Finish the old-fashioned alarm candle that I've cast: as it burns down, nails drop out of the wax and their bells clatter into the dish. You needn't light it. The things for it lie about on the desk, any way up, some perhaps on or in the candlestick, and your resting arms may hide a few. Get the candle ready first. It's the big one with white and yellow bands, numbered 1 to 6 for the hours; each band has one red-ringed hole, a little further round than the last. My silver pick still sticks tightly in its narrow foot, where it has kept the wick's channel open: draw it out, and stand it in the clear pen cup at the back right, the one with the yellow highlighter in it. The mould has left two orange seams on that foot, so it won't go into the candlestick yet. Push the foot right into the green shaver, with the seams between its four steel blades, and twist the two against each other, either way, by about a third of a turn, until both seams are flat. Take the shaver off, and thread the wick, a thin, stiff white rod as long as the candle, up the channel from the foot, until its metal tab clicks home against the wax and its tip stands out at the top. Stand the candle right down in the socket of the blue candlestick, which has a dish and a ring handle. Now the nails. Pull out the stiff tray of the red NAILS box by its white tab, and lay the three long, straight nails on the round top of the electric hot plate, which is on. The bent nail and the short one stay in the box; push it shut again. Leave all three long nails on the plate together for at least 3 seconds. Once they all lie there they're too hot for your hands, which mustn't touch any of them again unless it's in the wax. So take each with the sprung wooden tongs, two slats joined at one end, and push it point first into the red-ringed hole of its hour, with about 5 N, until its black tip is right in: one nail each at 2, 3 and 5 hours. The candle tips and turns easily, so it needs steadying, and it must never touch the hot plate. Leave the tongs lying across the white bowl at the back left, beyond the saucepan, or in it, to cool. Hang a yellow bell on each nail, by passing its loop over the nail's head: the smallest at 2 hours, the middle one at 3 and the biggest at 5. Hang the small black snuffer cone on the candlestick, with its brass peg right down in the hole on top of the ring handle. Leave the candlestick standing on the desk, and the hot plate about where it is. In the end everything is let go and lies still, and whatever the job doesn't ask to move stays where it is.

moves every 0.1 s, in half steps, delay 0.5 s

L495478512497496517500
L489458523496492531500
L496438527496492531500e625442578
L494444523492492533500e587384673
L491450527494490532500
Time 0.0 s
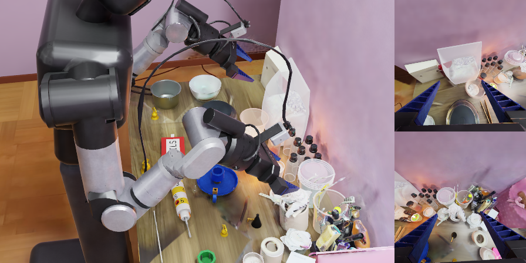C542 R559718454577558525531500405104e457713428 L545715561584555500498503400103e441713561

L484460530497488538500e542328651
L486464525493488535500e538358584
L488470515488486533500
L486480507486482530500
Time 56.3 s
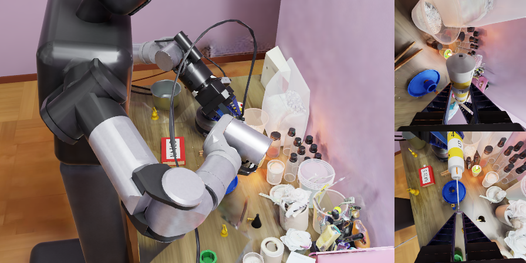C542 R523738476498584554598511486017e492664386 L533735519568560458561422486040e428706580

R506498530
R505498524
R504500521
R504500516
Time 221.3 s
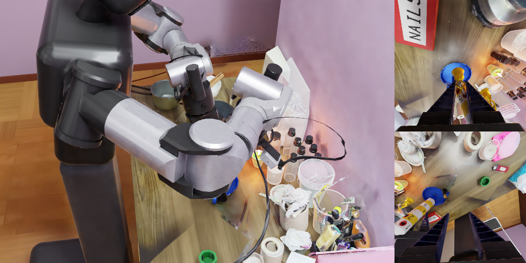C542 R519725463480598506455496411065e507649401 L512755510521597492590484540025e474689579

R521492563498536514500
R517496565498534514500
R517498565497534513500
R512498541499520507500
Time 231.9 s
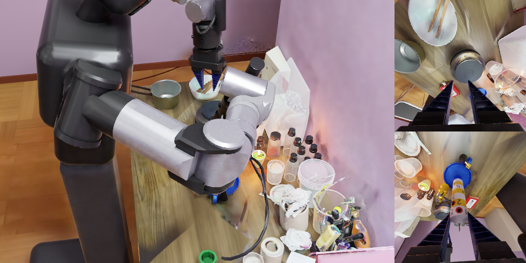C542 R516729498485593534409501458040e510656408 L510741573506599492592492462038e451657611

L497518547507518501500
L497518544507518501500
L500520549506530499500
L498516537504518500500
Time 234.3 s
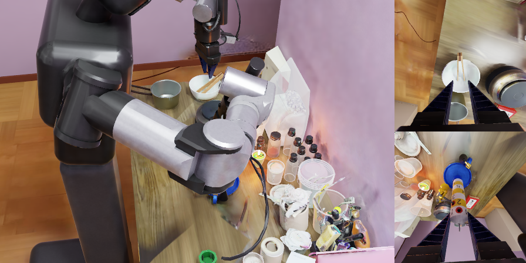C542 R516729498485593534409501458040e510656408 L510753608507600505548501412038e448658612

L501526502
L499526498
L500518500
L499516498
L498514501
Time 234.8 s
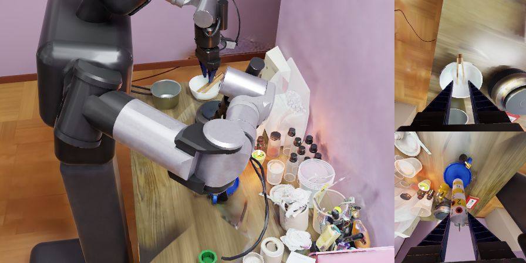C542 R516729498485593534409501458040e510656408 L511759608507600504549500413038e449661611

L497514499
L500514500
L499514498
L499514498
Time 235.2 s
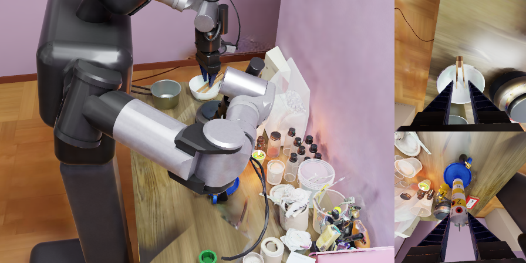C542 R516729498485593534409501458040e510656408 L511763608507600504549500413038e450663610

L499510498500500500478
L499504498500500500478
L500502500500500500489
hold
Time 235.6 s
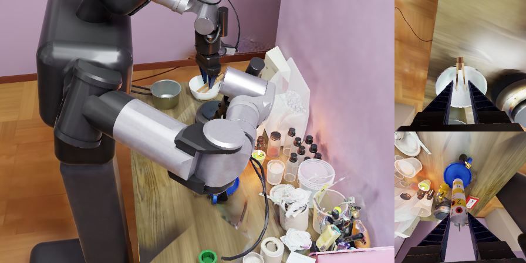C542 R516729498485593534409501458040e510656408 L510766608507600504549500413038e450665610

hold
hold
hold
hold
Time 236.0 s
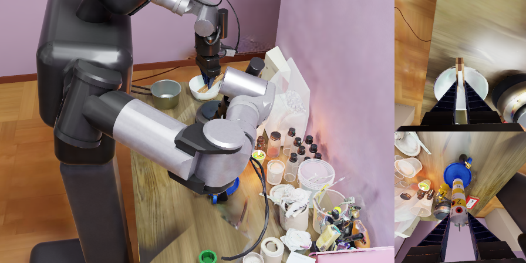C542 R516729498485593534409501458040e510656408 L510767608507600504549500413019e450665609

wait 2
L500462500
L500424500
L502404490498492501500
L499404476495486503500
L494408456493478504500
L490410445491470504500
L486416433490468507500
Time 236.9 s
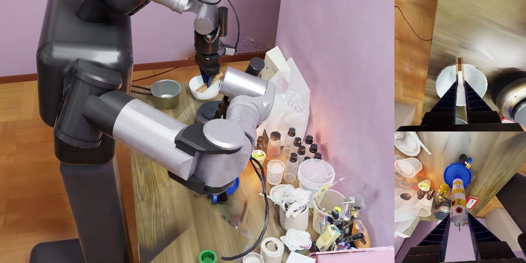C542 R516729498485593534409501458040e510656408 L510760608506600504549500413019e449662610

L487418430492468506500
L488422423493468508500
L489426420495468507500e510494497
L491432415495468507500e514500497
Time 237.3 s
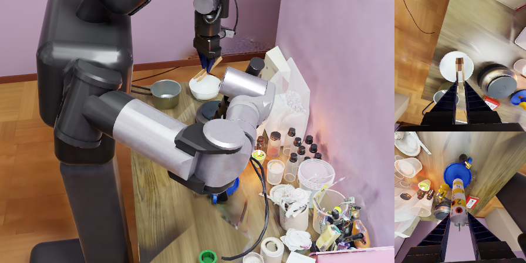C542 R516729498485593534409501458040e510656408 L508741600502600499564498423019e448652613

L488438410495468507500
L492452421498472505500
L494464429500478504500
L493470437500480504500
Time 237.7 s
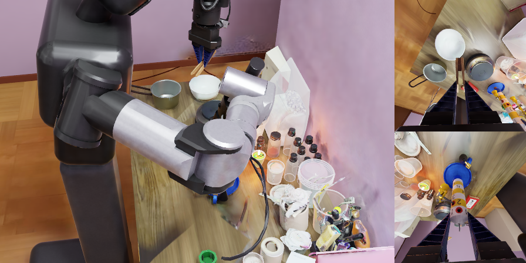C542 R516729498485593534409501458040e510656408 L505726584497600494582499443019e449647613

L493474437500478504500
L492480435503476505500
L493484441503480505500
L494492438504480503500e540490482
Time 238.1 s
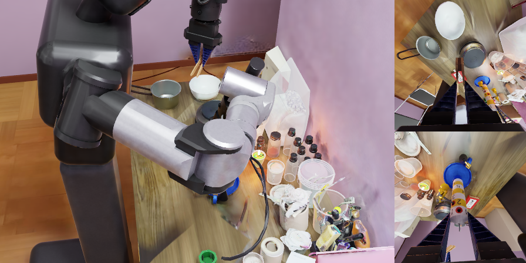C542 R516729498485593534409501458040e510656408 L503716568493599490593503464019e454647611

L495500433506474504500e546490477
L496500448506482504500
L500510451507482501500
L501522444512472501500
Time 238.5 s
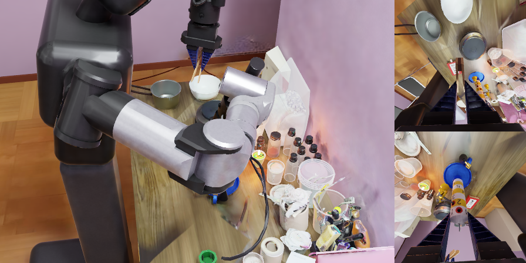C542 R516729498485593534409501458040e510656408 L501712555491599490598507481019e461649608

L497518459508484503500
L499526467509484500500e535496471
L505544462515472499500e545500460
L501532470512484501500
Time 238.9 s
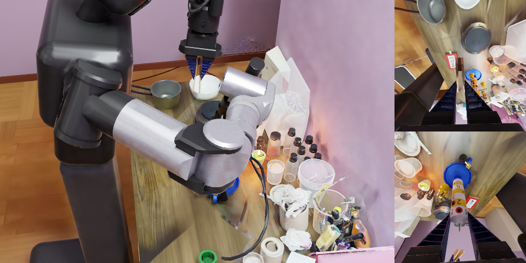C542 R516729498485593534409501458040e510656408 L501713543491599493600509500019e470649603

L504538482511486499500
L510556484516478496500
L501550484513484500500
L504546491513486498500e526504467
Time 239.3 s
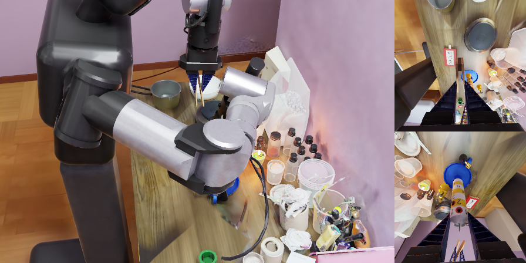C542 R516729498485593534409501458040e510656408 L501720533491600499598509519019e479652596

L511548495514486497500e523502466
L509544496514488497500
L507536496510490497500
L504524500506494499500
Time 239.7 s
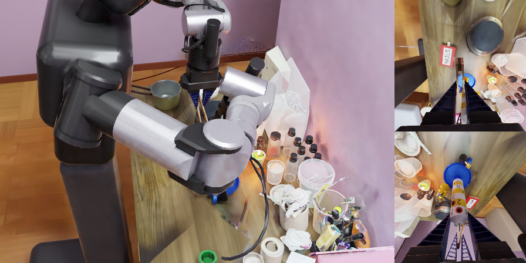C542 R516729498485593534409501458040e510656408 L502729529492599507595506531019e486656588

L504516494
L507510487502496499500e513492482
L507508487e513488482
L507504492
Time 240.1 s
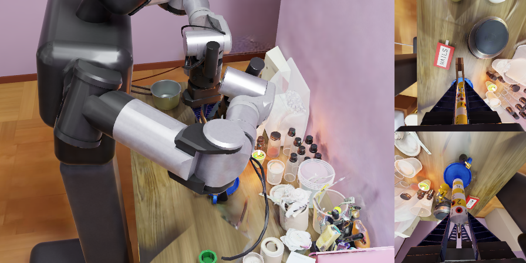C542 R516729498485593534409501458040e510656408 L504738528493599515592500539019e490658582

L504504491
L504504491
L506504490
L507504492502498499500
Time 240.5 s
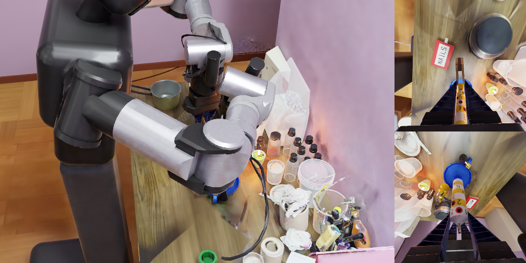C542 R516729498485593534409501458040e510656408 L505741526493598516591499541019e491659578

L504502496
hold
hold
hold
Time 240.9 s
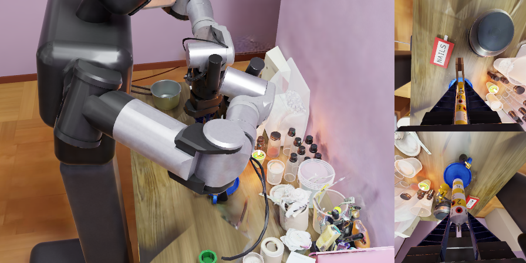C542 R516729498485593534409501458040e510656408 L506742524493598516591500542019e493659576

L504504498
L506508495
L505508493
L504506494
